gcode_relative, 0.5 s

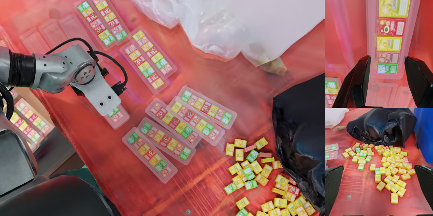R 165 -139 171, 93 18 -32, 19 -98 2, 82. L 142 280 31, 0 0 -100, -99 -17 0, 39. Camera 165 7 933, 10 17 -98, 87 -50 0

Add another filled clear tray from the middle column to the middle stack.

T2 G91 G1 X10.8 Y-5.3 Z26.5 A-0.1 B0.0 C-0.1 S39.1
